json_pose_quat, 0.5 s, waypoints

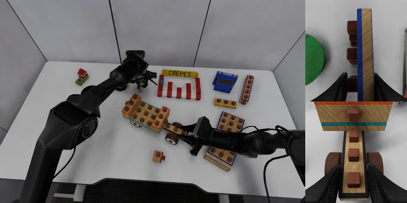R 316 -99 62, 35 80 -49, 92 -40 1, 31. L 545 89 89, 49 6 -87, 9 -100 -1, 27. Camera 20 -8 695, 56 4 -83, 7 -100 0
{"right": {"position": [0.316, -0.099, 0.062], "rotation": [0.276, -0.719, -0.475, -0.425], "gripper": 0.031}, "left": {"position": [0.545, 0.089, 0.089], "rotation": [0.017, -0.966, -0.043, -0.254], "gripper": 0.027}}

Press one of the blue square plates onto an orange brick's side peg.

{"right": {"rotation": [0.275, -0.719, -0.476, -0.426], "gripper": 0.000}, "left": {"position": [0.436, 0.160, 0.149], "rotation": [-0.046, -0.956, 0.160, -0.240], "gripper": 0.000}}
